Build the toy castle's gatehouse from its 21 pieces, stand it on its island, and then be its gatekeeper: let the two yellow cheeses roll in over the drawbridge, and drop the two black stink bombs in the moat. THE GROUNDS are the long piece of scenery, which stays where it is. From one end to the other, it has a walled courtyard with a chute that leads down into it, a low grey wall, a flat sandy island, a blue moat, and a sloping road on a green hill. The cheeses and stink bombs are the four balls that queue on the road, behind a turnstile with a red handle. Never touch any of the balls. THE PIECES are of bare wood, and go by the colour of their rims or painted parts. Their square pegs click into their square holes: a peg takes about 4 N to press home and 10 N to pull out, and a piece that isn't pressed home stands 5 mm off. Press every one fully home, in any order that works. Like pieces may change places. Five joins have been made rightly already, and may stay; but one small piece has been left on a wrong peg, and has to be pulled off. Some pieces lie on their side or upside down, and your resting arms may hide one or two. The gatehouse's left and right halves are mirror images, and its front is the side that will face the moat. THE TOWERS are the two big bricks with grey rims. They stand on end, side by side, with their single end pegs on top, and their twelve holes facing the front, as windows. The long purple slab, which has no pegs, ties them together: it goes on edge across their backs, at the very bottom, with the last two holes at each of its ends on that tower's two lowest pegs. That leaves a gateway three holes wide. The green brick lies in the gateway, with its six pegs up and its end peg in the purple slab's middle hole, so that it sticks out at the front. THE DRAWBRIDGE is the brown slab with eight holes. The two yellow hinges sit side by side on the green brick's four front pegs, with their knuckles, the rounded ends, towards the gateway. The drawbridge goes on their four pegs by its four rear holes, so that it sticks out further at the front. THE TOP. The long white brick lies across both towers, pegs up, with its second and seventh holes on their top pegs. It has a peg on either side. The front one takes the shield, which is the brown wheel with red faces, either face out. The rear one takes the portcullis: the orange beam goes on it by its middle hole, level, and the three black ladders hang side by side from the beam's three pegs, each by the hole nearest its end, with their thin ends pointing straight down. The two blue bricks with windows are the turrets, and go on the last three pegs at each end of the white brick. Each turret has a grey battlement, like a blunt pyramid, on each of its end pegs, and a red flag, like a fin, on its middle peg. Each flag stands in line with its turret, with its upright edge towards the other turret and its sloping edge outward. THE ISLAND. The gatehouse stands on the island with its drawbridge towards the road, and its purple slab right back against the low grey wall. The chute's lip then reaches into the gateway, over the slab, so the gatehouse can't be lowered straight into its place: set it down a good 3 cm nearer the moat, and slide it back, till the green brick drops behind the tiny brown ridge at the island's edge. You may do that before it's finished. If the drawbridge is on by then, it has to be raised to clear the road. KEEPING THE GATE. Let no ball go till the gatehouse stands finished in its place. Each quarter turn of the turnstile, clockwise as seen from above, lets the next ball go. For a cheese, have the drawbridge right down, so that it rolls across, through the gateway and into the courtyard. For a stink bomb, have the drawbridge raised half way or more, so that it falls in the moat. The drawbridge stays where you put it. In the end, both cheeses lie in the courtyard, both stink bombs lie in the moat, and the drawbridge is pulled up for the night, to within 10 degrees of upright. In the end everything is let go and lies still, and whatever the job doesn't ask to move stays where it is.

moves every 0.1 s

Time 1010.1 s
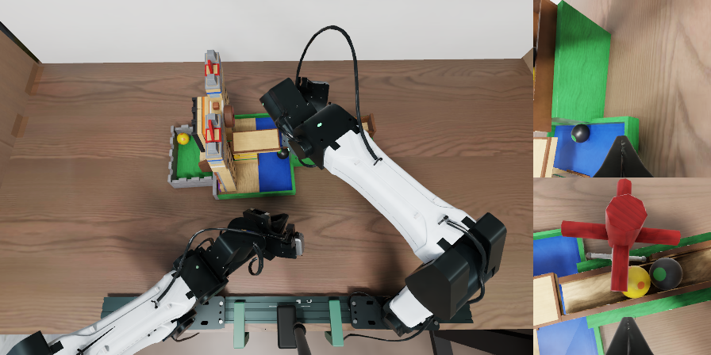C570 R523651342519579558598489483000 L507668294565551557511567427000

R513497501503503500500
R511495499503502499500
R510492498503502499500
R509492498503501500500
